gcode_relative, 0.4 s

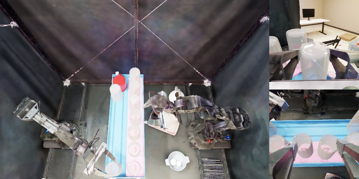R -2 -43 532, -2 82 -58, 100 3 1, 63. L -220 105 381, -52 -84 -12, -85 53 1, 54. Camera -208 -7 1213, 43 2 -90, 1 -100 -1

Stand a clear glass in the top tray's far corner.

T1 G91 G1 X0.0 Y0.0 Z0.0 A0.0 B0.0 C0.0 S62.8
T2 G91 G1 X-0.4 Y0.3 Z-1.3 A0.5 B-0.3 C-0.1 S62.8
